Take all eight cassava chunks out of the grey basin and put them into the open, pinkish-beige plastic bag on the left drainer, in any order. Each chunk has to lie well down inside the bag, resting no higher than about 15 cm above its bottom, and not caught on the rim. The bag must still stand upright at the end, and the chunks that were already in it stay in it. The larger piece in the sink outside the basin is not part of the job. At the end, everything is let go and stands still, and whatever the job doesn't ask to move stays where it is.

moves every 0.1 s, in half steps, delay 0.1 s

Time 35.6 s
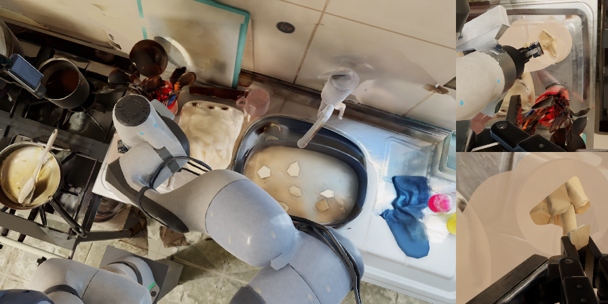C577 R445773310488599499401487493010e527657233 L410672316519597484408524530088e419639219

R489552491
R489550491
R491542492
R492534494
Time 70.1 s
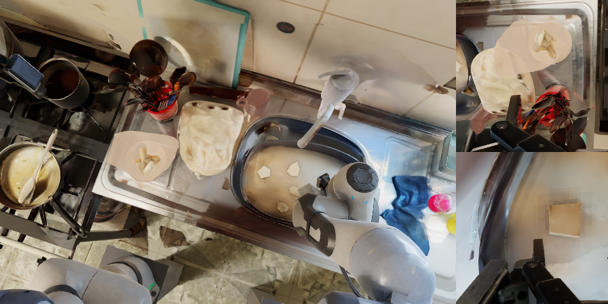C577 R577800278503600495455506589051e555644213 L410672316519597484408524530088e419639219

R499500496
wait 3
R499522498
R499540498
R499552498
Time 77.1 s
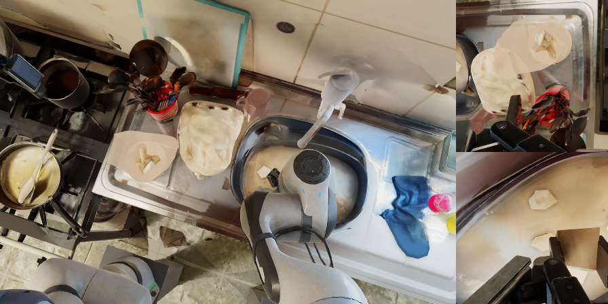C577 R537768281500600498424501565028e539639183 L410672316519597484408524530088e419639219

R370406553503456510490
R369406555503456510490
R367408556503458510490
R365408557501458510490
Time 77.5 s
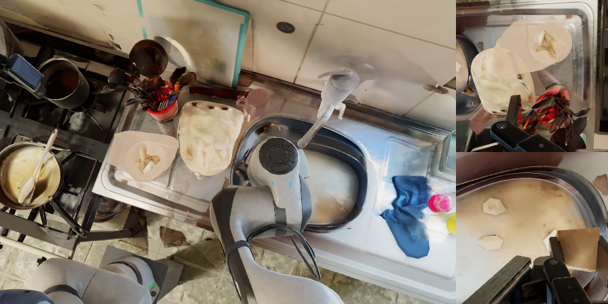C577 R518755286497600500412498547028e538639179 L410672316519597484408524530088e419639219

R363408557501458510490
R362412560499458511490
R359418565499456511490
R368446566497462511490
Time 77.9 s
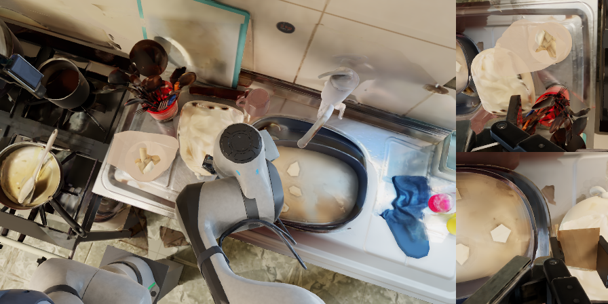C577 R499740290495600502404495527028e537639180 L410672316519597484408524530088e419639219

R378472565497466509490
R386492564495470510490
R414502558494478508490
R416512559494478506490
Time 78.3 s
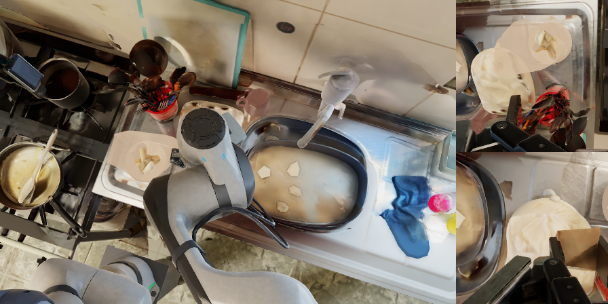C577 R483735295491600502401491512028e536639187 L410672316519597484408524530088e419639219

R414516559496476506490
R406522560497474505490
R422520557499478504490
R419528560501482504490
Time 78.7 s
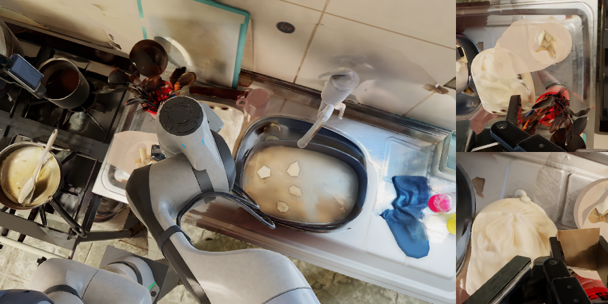C577 R472737297489599499401489501028e535640196 L410672316519597484408524530088e419639219

R416534565501484504490
R409540570503486503490
R420538564501490502490
R422550563
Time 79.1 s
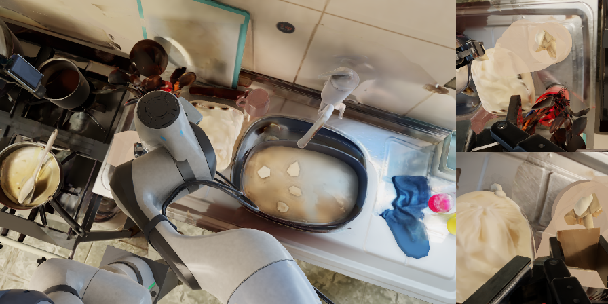C577 R462740300488599498401488493028e533642205 L410672316519597484408524530088e419639219

R422560563
R417570563
R430560556
R441574551
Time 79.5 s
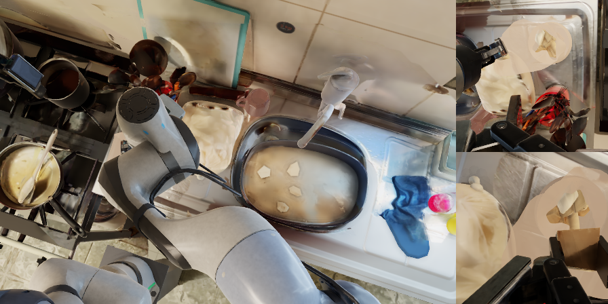C577 R453748304489599497401488492028e530645214 L410672316519597484408524530088e419639219

R452584547
R458598545
R465584541
R468590538
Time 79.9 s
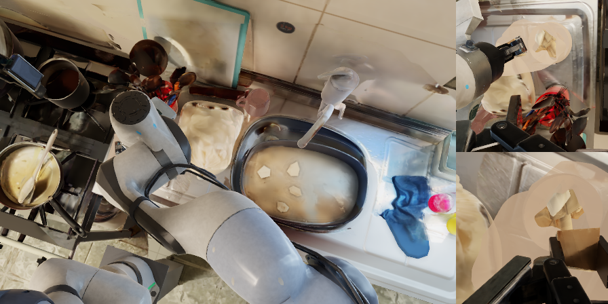C577 R448758305488599497401488492028e528649222 L410672316519597484408524530088e419639219

R472596536
R474604536
R479592532
R481592531
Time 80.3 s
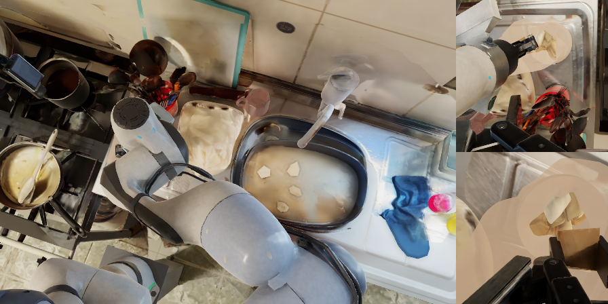C577 R446769306488599497401488492028e526653228 L410672316519597484408524530088e419639219

R482584529
R484578528
R484572528
R486566528
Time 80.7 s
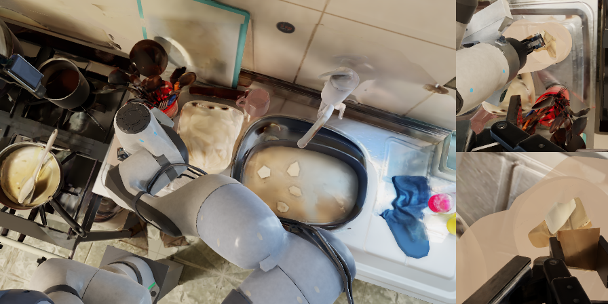C577 R444778306488599496401487492028e524656232 L410672316519597484408524530088e419639219

R488558527
R488552527
R488546527
R488544527
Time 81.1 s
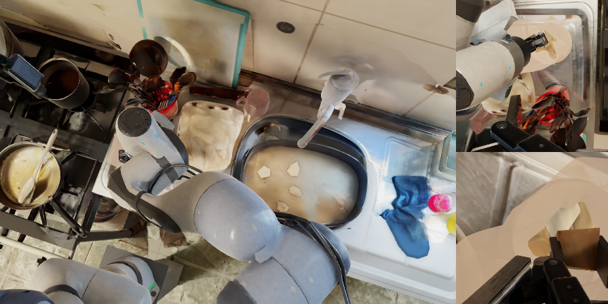C577 R444783306488599496401487492028e523658234 L410672316519597484408524530088e419639219

R488544527
R490544528
R490542528
R490540528
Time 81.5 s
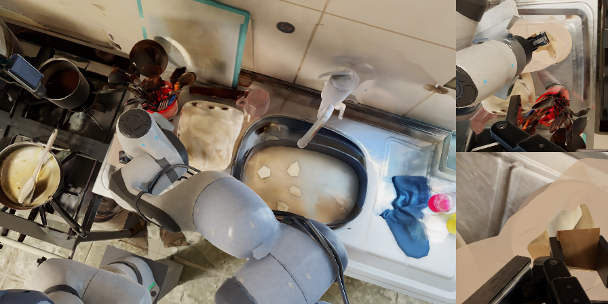C577 R444785306488599496401487492028e522659235 L410672316519597484408524530088e419639219

R490534528504502501514
R490532526504502501514
R490528526504502501514
R492528526504502499509
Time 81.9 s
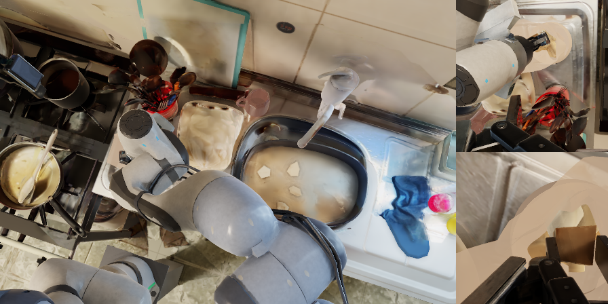C577 R443786306487599496401487492042e522660236 L410672316519597484408524530088e419639219

R492528526
R491526524
R489520518
R491512511
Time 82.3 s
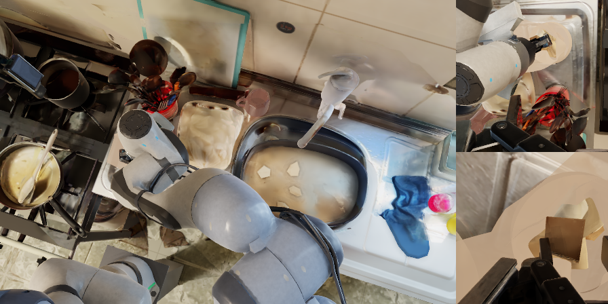C577 R443789309488599498401488492042e521662237 L410672316519597484408524530088e419639219

R496502506
hold
R501498496
R501498496
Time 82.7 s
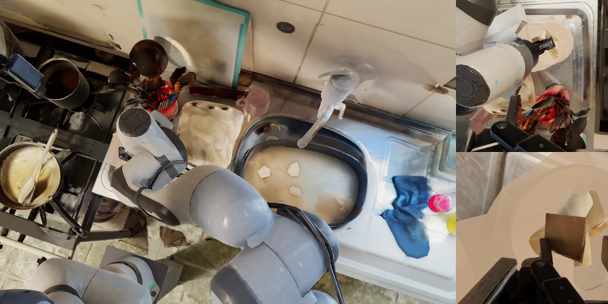C577 R442790310488599498401488492042e521663238 L410672316519597484408524530088e419639219

R503498495
R503498495
R503498495
R503498497
R503498497
R503498497
R503498497
R503498497
R503498497
R503498497
R503498497
R503498497
R503498497
R503498497
R503498497
R501498497
R501498497
R501496497
R501498497
R501498497
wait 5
R504472501
R507448502
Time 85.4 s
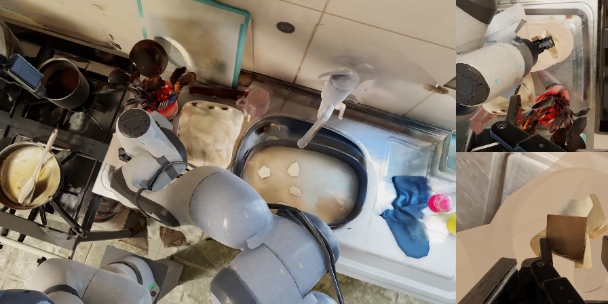C577 R442789309488599498401488492042e521662237 L410672316519597484408524530088e419639219

R513408500501500502520
R515378499501500502520
R520356496499500503518
R523346494497498503506
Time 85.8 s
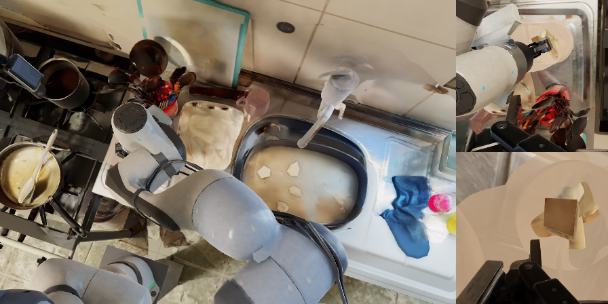C577 R444774310489599500401489494063e523656231 L410672316519597484408524530088e419639219

R546358485
R565374481497496505500
R580418476497496505500
R591456468
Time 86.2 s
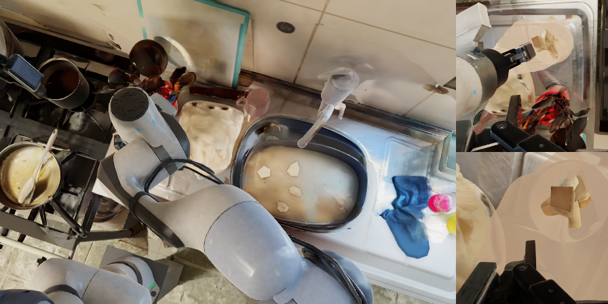C577 R453753309490599500401490495062e528648220 L410672316519597484408524530088e419639219

R591482464
R564496471
R563502473499498503500
R563506475501500504500
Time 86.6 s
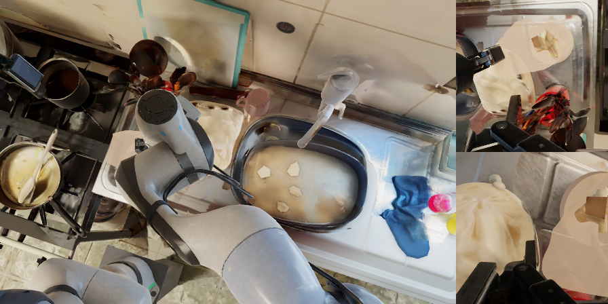C577 R466751304491600498401491495062e532644210 L410672316519597484408524530088e419639219

R574508474501502504500
R558504483
R561506482504502505500
R563510481504502505500
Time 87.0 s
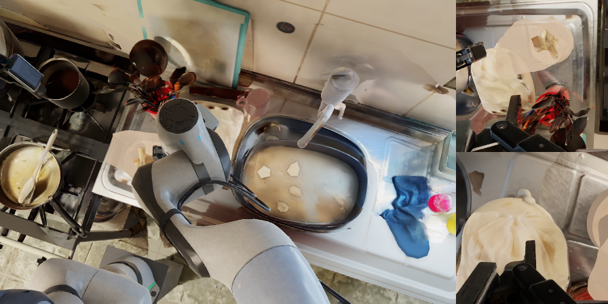C577 R476753299492600497400492498062e534641204 L410672316519597484408524530088e419639219

R572518476503502503500
R556512484506500504500
R558516483506500504500
R559520481506500504500
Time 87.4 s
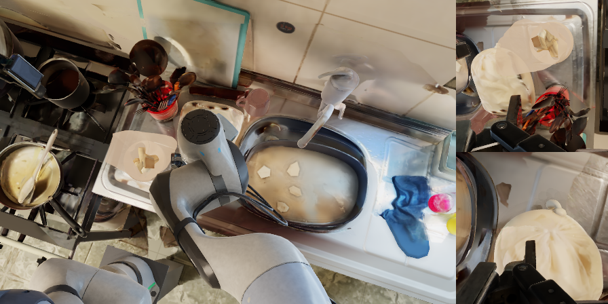C577 R487756295494600497400494501062e536640198 L410672316519597484408524530088e419639219

R568526478506502504500
R552520485504500505500
R553524483506500504500
R553528483506502504500
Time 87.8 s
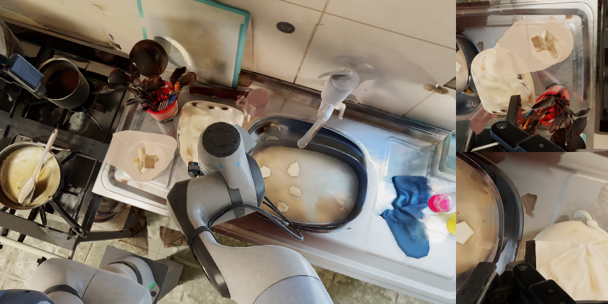C577 R497761291495600497400495503062e537639193 L410672316519597484408524530088e419639219

R562534478505502503500
R548526486506500504500
R550526486506500504500
R552528485506502504500
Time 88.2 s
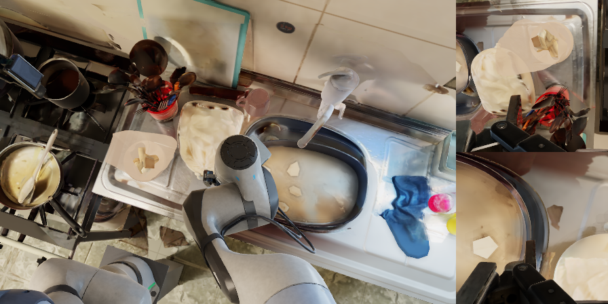C577 R506766286496600498400496506062e538639191 L410672316519597484408524530088e419639219

R561536480505502503500
R548526486505500503500
R551528488505500503500
R554528486507500502500
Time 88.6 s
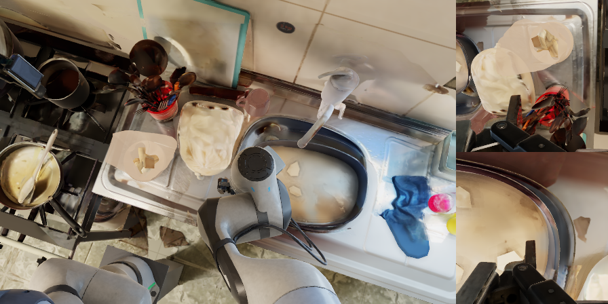C577 R514772281497600497400497509062e539639189 L410672316519597484408524530088e419639219

R567534485507502502500
R553526489507500502500
R556528492506500500500
R561530493506500500500
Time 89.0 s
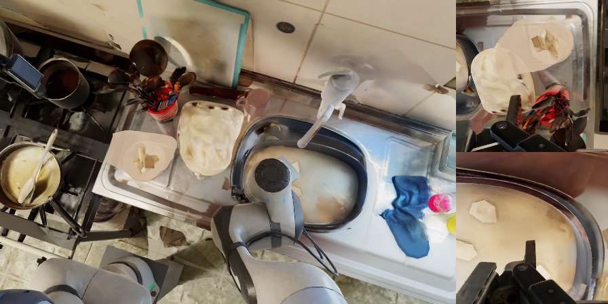C577 R523778277498600498401498512062e539639189 L410672316519597484408524530088e419639219

R571536492506500500500
R558528498
R562532503506498498500
R568538509505498496500
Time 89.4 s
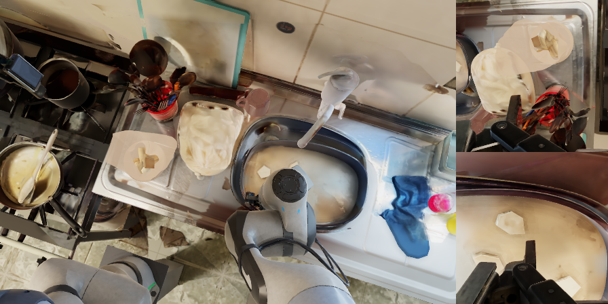C577 R532783274498600498401498516062e540639189 L410672316519597484408524530088e419639219

R573544512503500497500
R561542514
R544550517
R528552522
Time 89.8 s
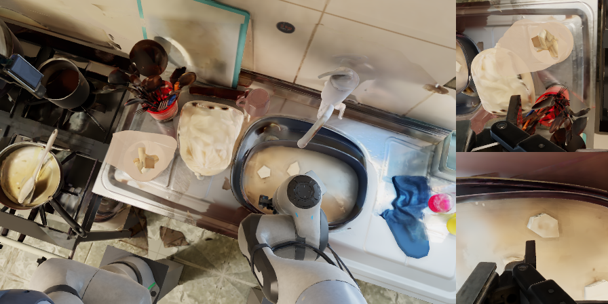C577 R541788273500600499402500518062e542639193 L410672316519597484408524530088e419639219

R520554523503494501500
R516552522502494499500
R516546522
R514538523
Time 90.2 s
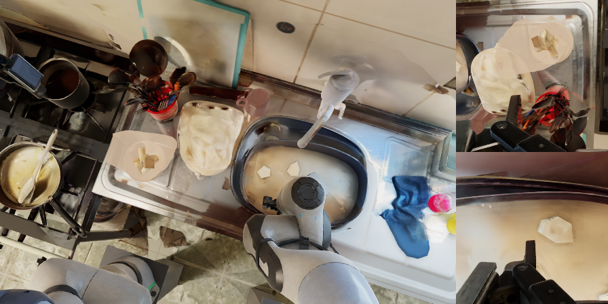C577 R543794273500600499401500517062e543640199 L410672316519597484408524530088e419639219

R512532523
R510528524
R511528526
R511528526
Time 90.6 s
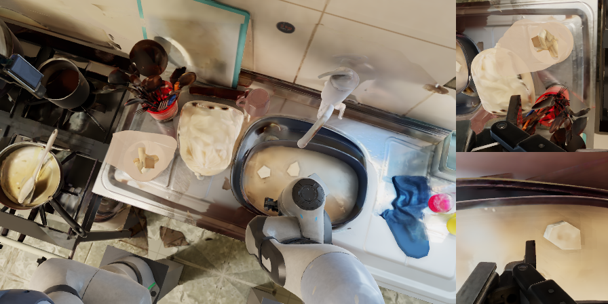C577 R544797272500600499401500516062e544641204 L410672316519597484408524530088e419639219

R509524527
R507520527
R505516528
R505512528
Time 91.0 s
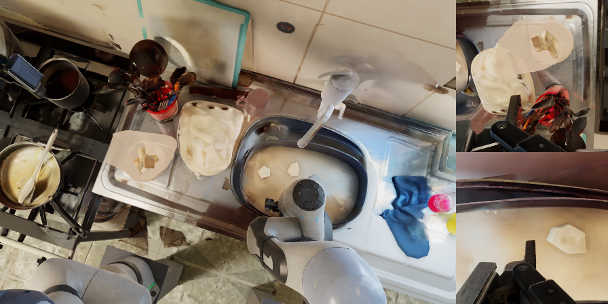C577 R545799272500600499401500516062e545641206 L410672316519597484408524530088e419639219

R505510528
R505510528
R504510524
R502510518
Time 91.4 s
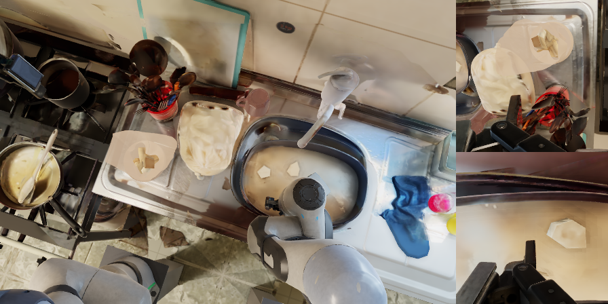C577 R545799274500600500401500516062e545642207 L410672316519597484408524530088e419639219

R501508510
R499504504
hold
R499494496
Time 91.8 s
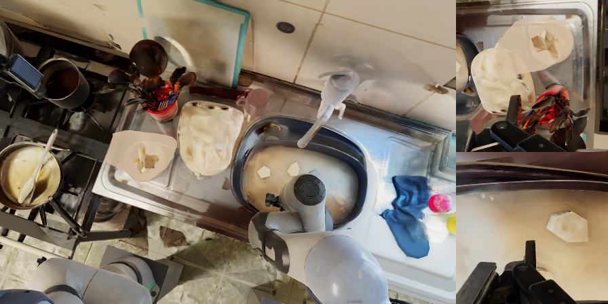C577 R545801276500600499401500516062e546643210 L410672316519597484408524530088e419639219

R499494496
R499494496
R499494496
R499494496
R499494496
R499494496
R499494496
R499494496
R501494496
R500496494
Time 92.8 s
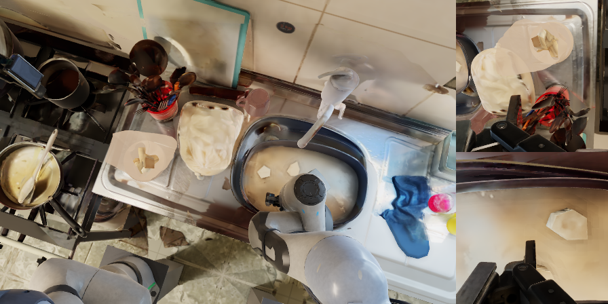C577 R546800276500600500401500516062e546642210 L410672316519597484408524530088e419639219

R499498492
R498500494
R499500496
hold
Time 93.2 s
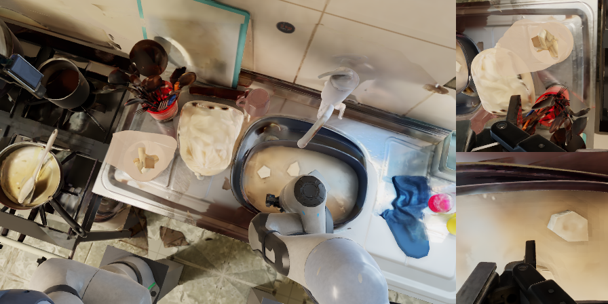C577 R546800275500600500401500516062e546642209 L410672316519597484408524530088e419639219

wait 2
R498524501
R500540500
R500554500500502500500
R501554502
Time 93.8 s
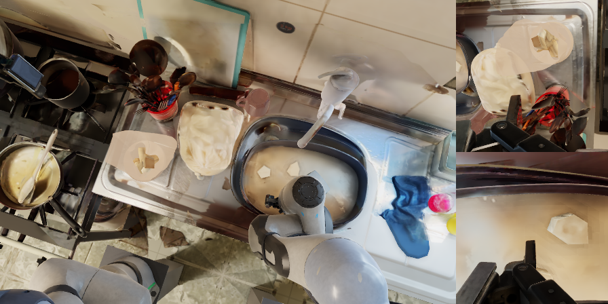C577 R545801275501600500401501516062e546643211 L410672316519597484408524530088e419639219

R501556504
R502554508
R503550510
R502546514
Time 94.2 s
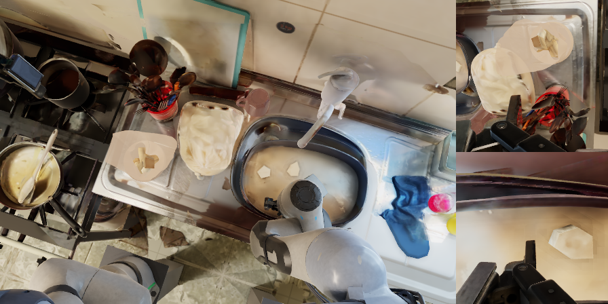C577 R545806273501600500401501516062e547645216 L410672316519597484408524530088e419639219

R503542516
R504542518
R504542518
R506542517
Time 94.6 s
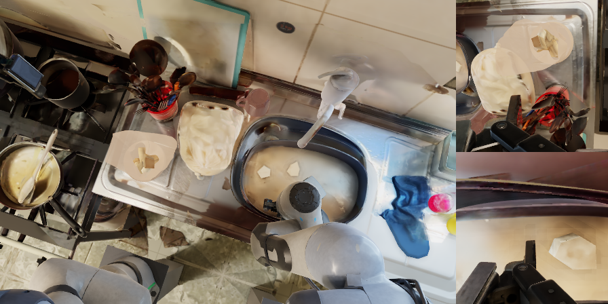C577 R545809273500600500401500516062e547646220 L410672316519597484408524530088e419639219

R506538517
R506532517
R506526517
R506522517
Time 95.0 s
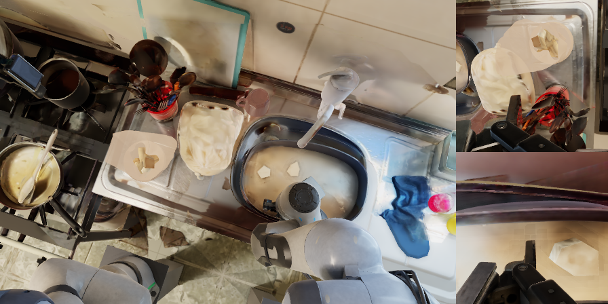C577 R545811273500600500401500516062e547648222 L410672316519597484408524530088e419639219

R506522517
R506520513
R503518510
R501512504
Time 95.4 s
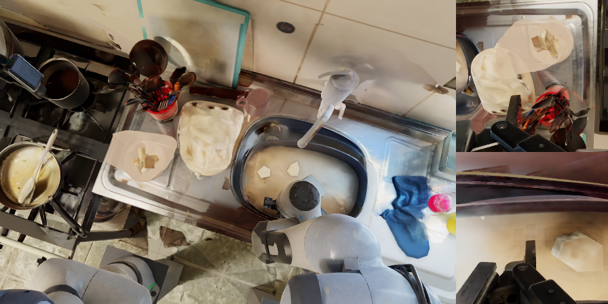C577 R546813275500600500401500517062e548649225 L410672316519597484408524530088e419639219

R501504502
hold
R499494498
R499492498
